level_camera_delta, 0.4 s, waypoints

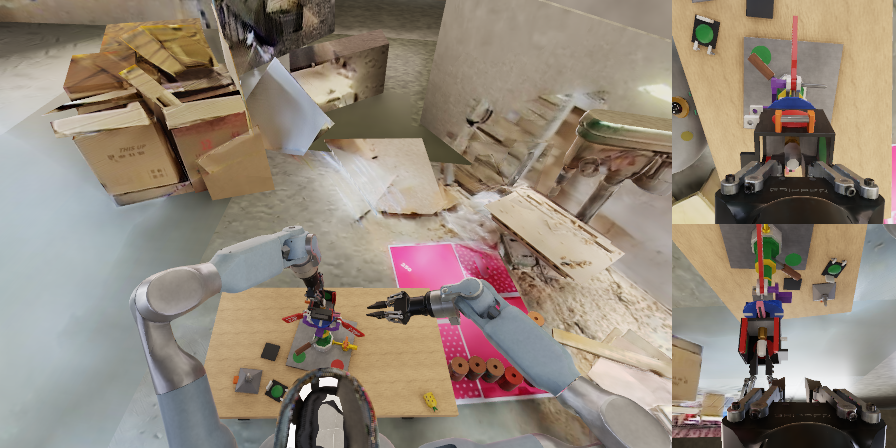R 121 896 476, -85 50 15, -18 -2 -98, 22. L -22 994 560, 25 97 -5, 18 0 98, 18. Camera 1676, 2 74 68, 100 -2 0

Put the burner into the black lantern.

R500500500500500500501 L500500500500500500515
